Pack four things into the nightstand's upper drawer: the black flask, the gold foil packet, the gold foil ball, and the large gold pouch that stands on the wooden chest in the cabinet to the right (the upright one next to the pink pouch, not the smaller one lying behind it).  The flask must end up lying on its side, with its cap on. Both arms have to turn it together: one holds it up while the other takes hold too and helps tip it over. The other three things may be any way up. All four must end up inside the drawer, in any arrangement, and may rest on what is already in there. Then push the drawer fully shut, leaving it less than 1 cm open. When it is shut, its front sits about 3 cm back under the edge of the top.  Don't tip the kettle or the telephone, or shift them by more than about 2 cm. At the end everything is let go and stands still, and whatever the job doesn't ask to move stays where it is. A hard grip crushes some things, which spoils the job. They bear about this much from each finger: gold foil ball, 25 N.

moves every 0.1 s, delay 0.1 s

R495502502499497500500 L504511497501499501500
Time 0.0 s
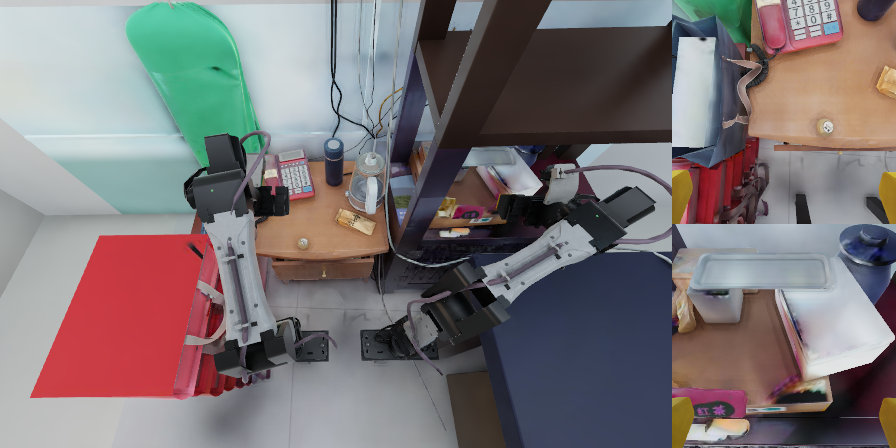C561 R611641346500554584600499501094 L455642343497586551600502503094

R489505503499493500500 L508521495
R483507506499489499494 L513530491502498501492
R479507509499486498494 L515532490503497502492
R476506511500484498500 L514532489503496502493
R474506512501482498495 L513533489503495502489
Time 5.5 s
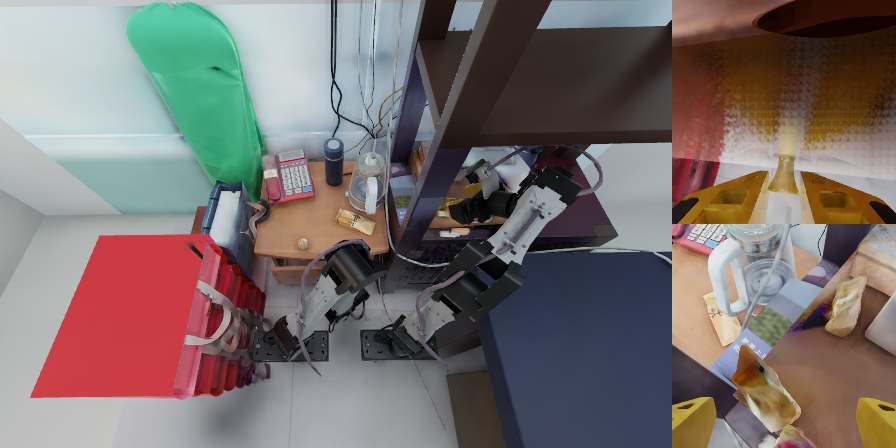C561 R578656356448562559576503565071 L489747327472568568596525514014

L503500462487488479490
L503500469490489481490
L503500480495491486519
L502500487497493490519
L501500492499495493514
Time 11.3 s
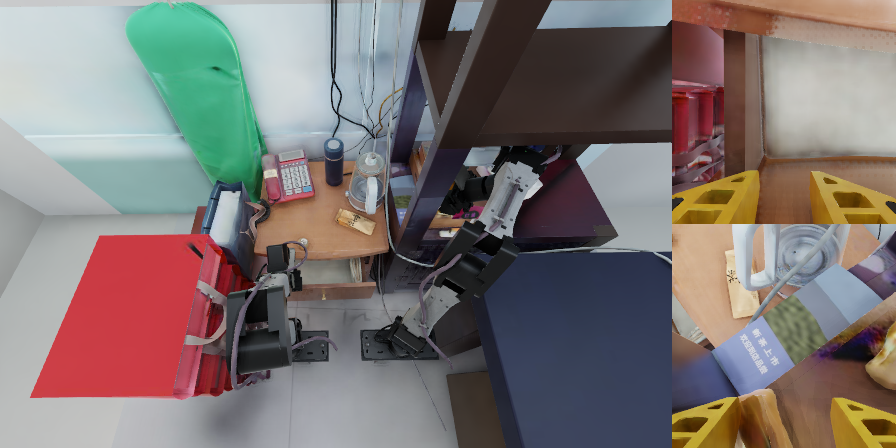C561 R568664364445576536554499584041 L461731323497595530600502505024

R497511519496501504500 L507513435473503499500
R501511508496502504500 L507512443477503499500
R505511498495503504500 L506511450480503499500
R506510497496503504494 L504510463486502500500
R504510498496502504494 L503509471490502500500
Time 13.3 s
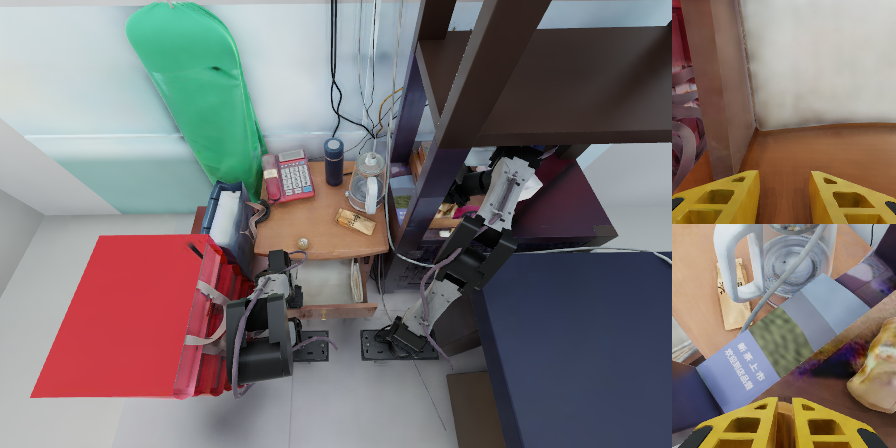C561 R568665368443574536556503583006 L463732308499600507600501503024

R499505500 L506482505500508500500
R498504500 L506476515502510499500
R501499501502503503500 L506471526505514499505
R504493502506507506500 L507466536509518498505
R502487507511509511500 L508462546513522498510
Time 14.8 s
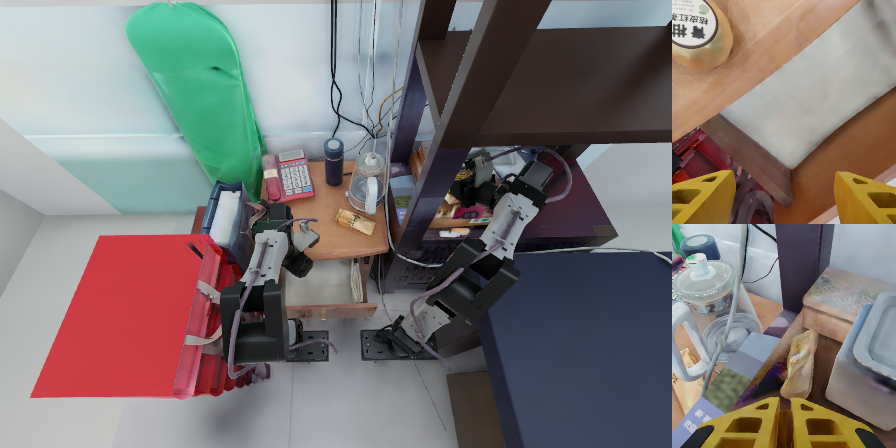C561 R580655371455541579588506547004 L472707332517598509574493433049

R508442479507523514500 L523481547513524485500
R504449469504520505500 L524481548513524484500
R500456460501518498500 L524481547513524484500
R497462455500515488500 L524481547513524484500
R495466454500512481500 L523481546513524484500
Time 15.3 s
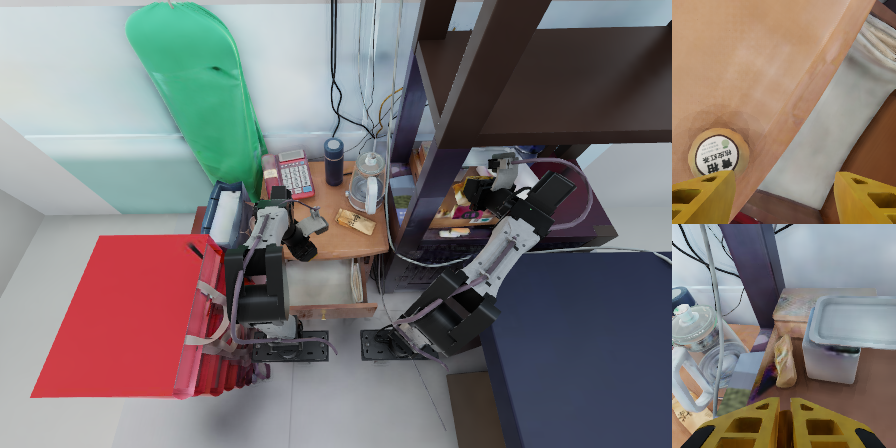C561 R584645360474540588596516521004 L480706345535593505550486414049

R491472455498507478500 L523480547514523484500
R488477456497502476500 L523480547514523483500
R483482459495495476500 L523481547514523483500
R479482462495490475500 L524482547514524483500
R478480465496486474500 L525486547514524483506
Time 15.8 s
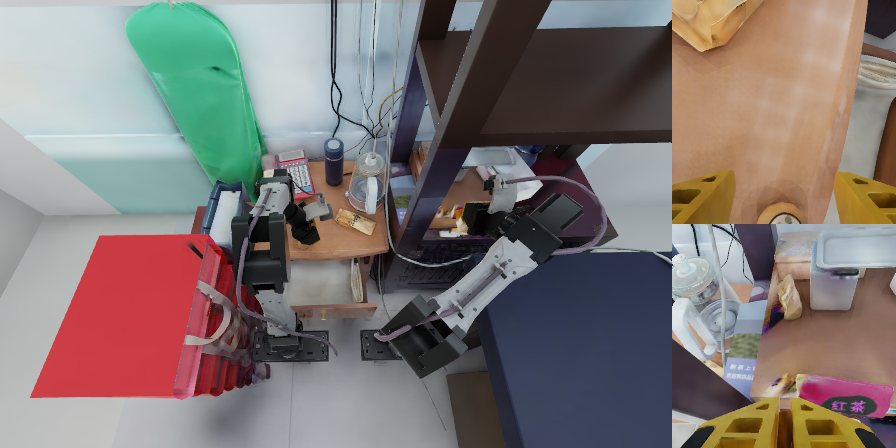C561 R578648341481558579598512515004 L486704358551586497521484403049

R477479466497484473500 L527490547515524483506
R477482467497483474500 L528497546515522484512
R476486468495483474500 L528502545514521484510
R477492470493483475500 L524503539513517486510
R477497472490484476500 L521502535513514487506
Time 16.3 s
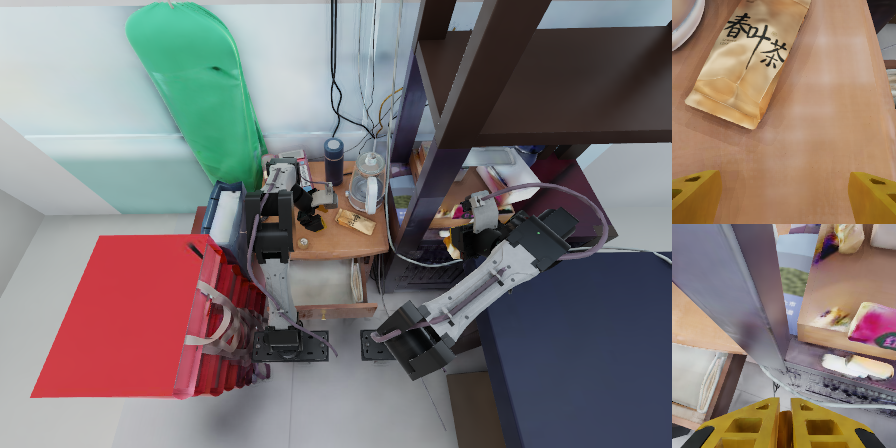C561 R569652327475574563595504532004 L494708371562577486491489401066

R484493482495488480500 L515495526511509490500
R485496485494491483500 L511490521510505492500
R484499486492492485500 L508488516508502494500
R482502486491493487500 L507489515507500495500
R487499488495497490500 L507490514506500495500
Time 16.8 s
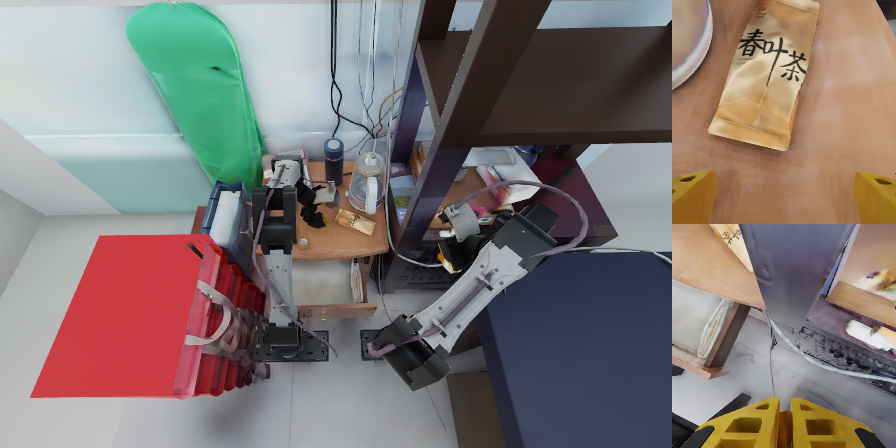C561 R563657322479586546589498545004 L496710374564575484482494402068

R490498489496499492500 L506490514506499496500
R490497491497499492500 L506492512505500496500
R488497492497498493500 L504496508503500498500
R489495492498498493500 L502498505
R491494492499499494500 L500500502
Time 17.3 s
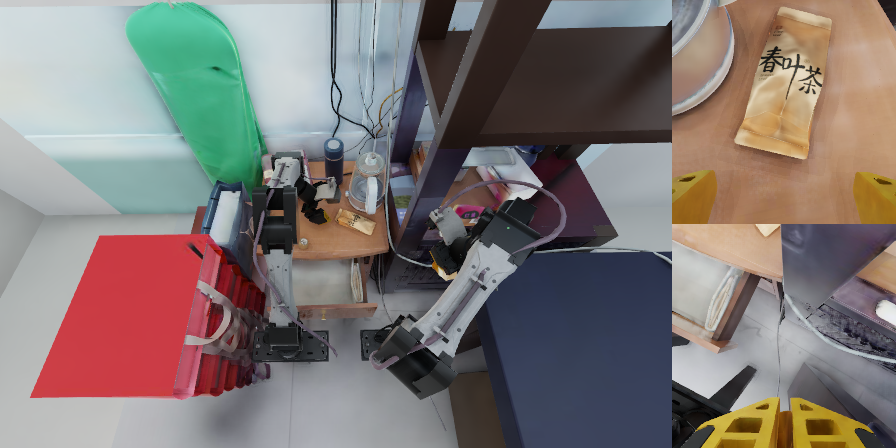C561 R560661319481592535588499548004 L497707377567573487482499402068

R491494492500499494500
R491494493500499494500
R491494494501499494500
R493491495503499495500
R494489496504500495500
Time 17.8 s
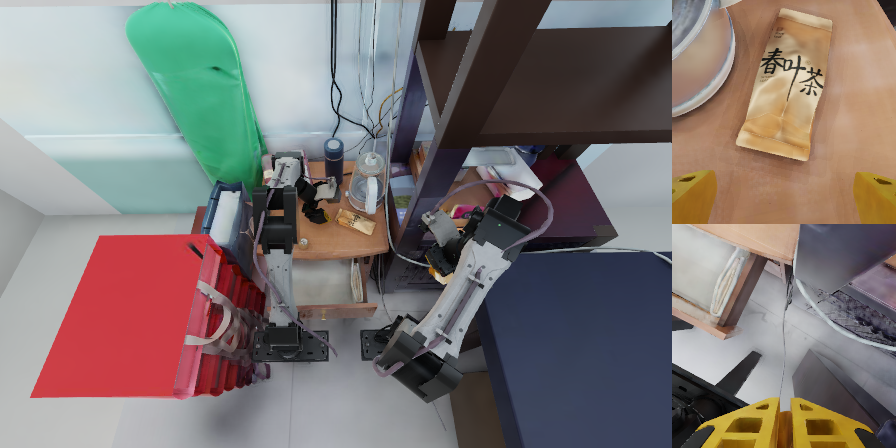C561 R558664317483594528587501549004 L498707377567573487482499402068

R495488497505499495500
R495487498506499496500
R495487498506499496500
R495487498507499496500
R495488499506499497500
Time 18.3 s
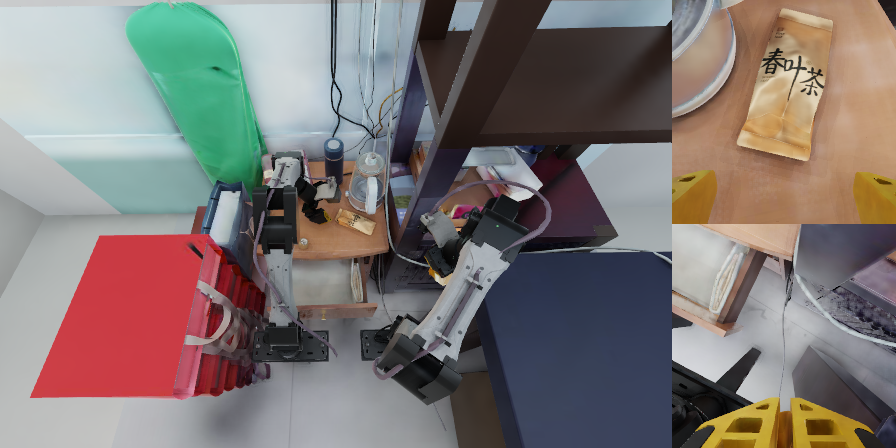C561 R558663316485594529587499549004 L498707377567573487482499402068

R497492501504499498500
R499494502
R500495503
R501496503
R500498502
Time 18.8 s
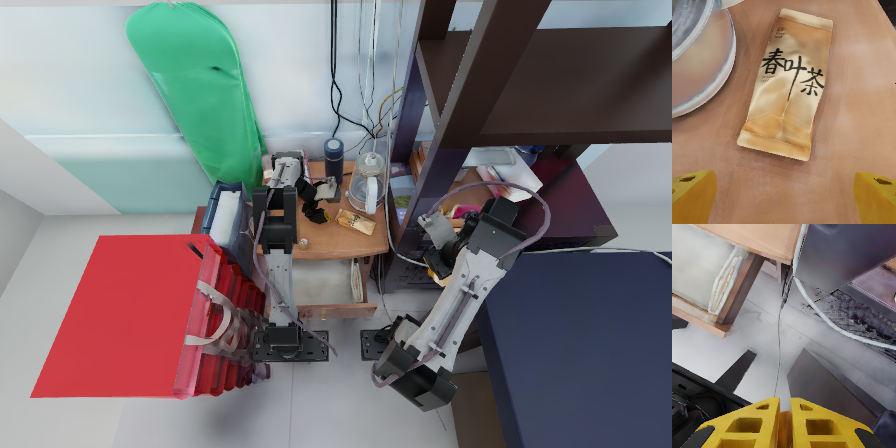C561 R557661316486594531587496549004 L498707377567573487482499402068

hold
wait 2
R491508501499496499500 L512508500501504499500
R482516500497492498500 L524516500501509497500
R475527497494489497500 L528522497501510497500
R475534494491489497500 L527522494500509497500
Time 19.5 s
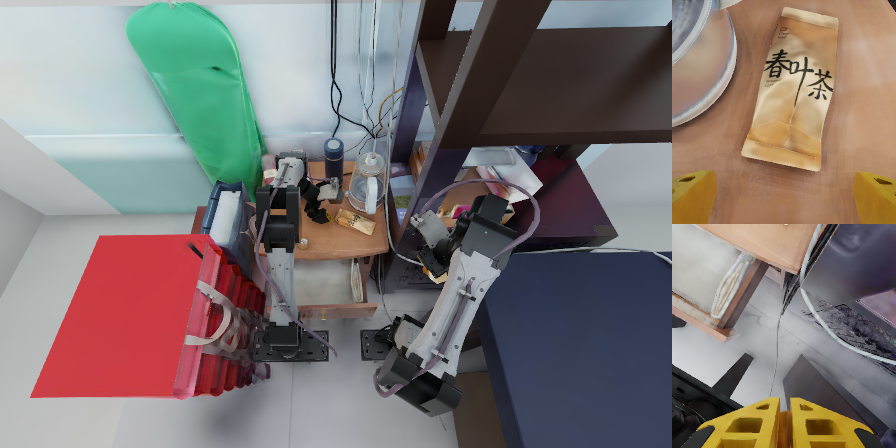C561 R551663317484594531581495559004 L502712378566573483476500403068

R476537493490490496500 L520520489497505497500
R477538493490490494500 L516521484494502498500
R477538493491491494500 L515517483493500498500
R478537493491491493500 L515512481492499498500
R478537494491491493500 L507506489495498499500
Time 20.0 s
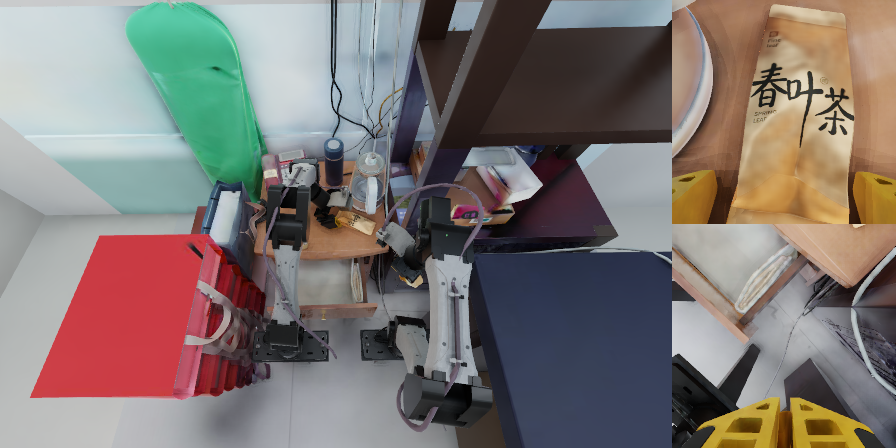C561 R537676317482597519565498576004 L508717377567572481471501404068

R479538495492491493500 L498504495498498500500
R480539497492491494500 L496504495499499501494
R480540497491490494500 L497504494499499501494
R480540498492489495500 L497504494498499502488
R480541498493488495500 L496504493498499502488
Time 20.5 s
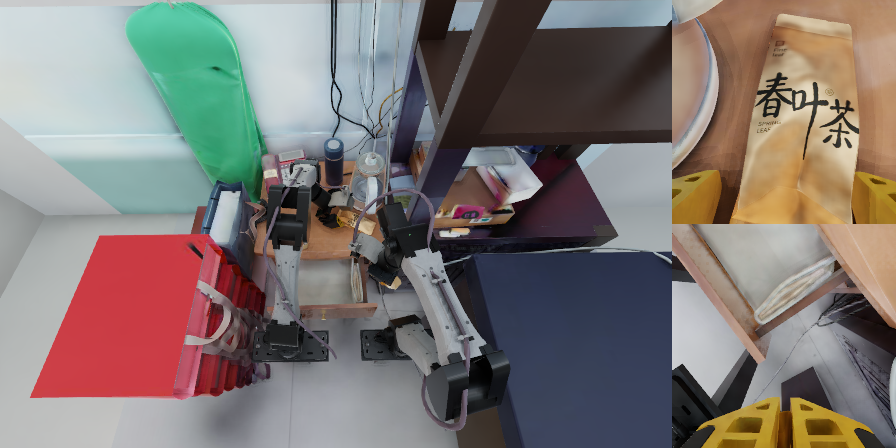C561 R524688318482598510549500587004 L509717377569570482473502404059

R481540499494488495500 L496504493498499502488
R481540499494487496500 L496504492498499502488
R482541500495486496500 L496504493498500502488
R481541500495485497500 L496504493497500502488
R481541499495484498500 L493496493498500503494
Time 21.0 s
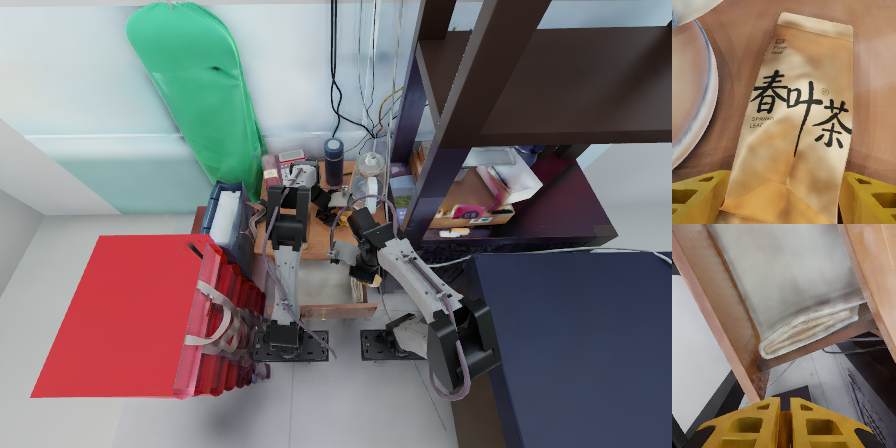C561 R513702321482598504532502595004 L509717377569570483473503404051

R481540498495483499500 L490488492498500502494
R481541495494483499500 L481483491499500502494
R481541493494484500500 L473479494502500501504
R483543485492485500500 L468477498504500500500
R485544479491485499500 L469476500506501498500
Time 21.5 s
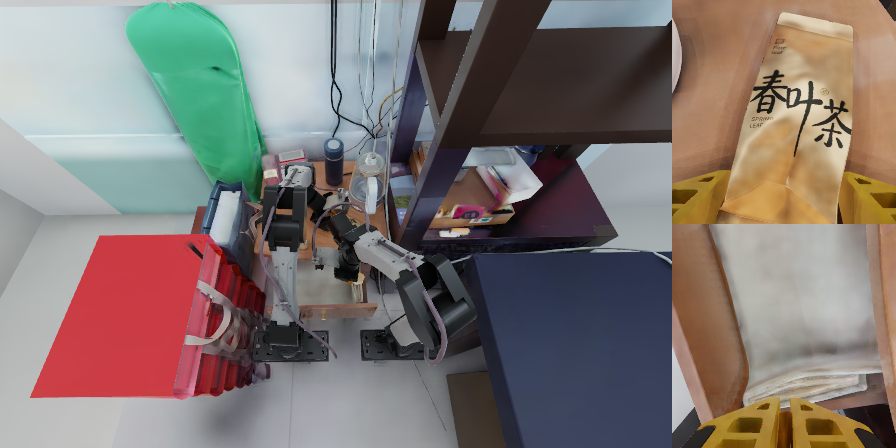C561 R501715324480598498513505599004 L501716372566572478475494403051

R489539477491487499500 L477477501507502497500
R491539478491489499500 L476475501507501497500
R491540479492490500500 L473473500507499498500
R489542480491492500500 L469469500507497499500
R488542481491494500500 L467467500507495501500
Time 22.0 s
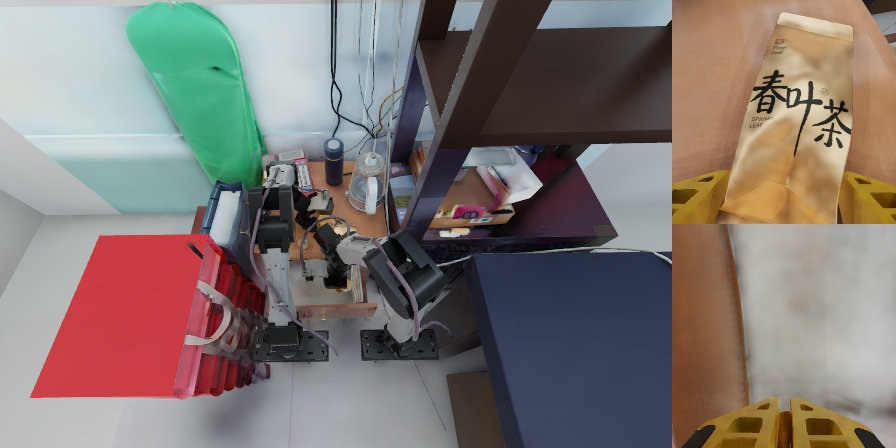C561 R493730320479597488500512599004 L489713369565573480476494403051

R490537484492496499500 L468466501507494502500
R492532487493498499500 L469467500506494502500
R493528491495500499500 L472469500505494502500
R492527493495501499500 L475472500505494502500
R495527491495502498500 L485477502505497501500
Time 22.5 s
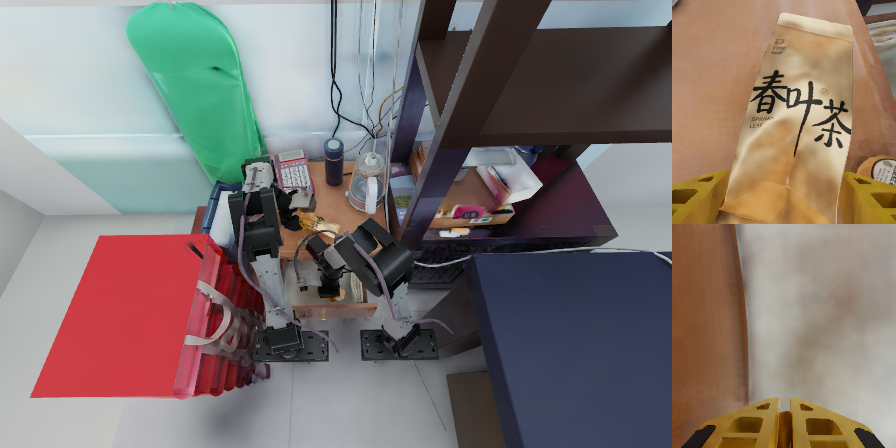C561 R488743317479596481496519598004 L475705368562577487486495401051

R498528489494502497500 L494481502504499499500
R507518491495503496500 L500484503504500498500
R513509494497503496500 L501484505505500498500
R512503496498503497521 L501484505505500498500
R511503496499502498521 L501484505505500497500
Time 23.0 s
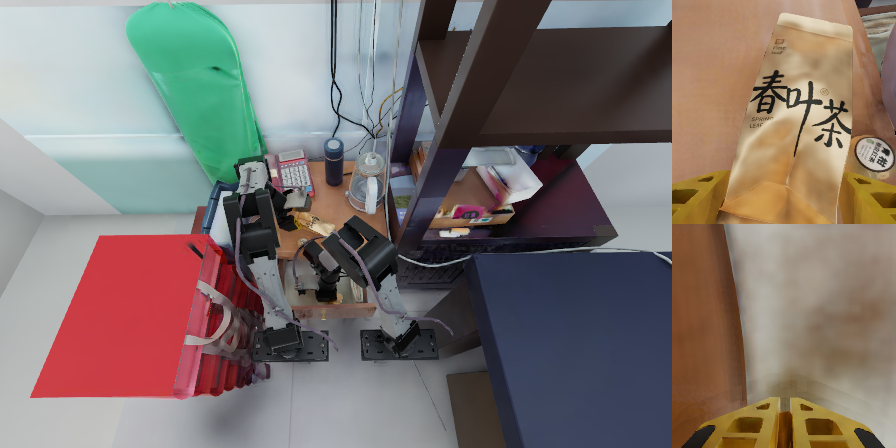C561 R487748315481596478498522597013 L473704367561578487486494401051

R511503495499501498511 L501485506505499498500
R511503495499501498500 L501487507505499498500
R511503495 L502490507504499498500
R511503495 L501494506503499498500
R509502497 L501497503
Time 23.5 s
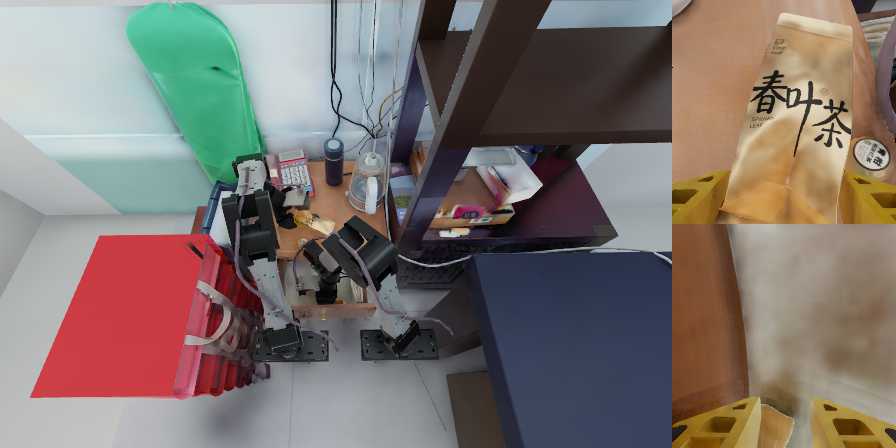C561 R488749314482595477499524597024 L474701368562578490487498401051

R505501500 L500499502
R503488510502501500500
R503476519503501501500
R501472523504501502500
R501468524507500503500
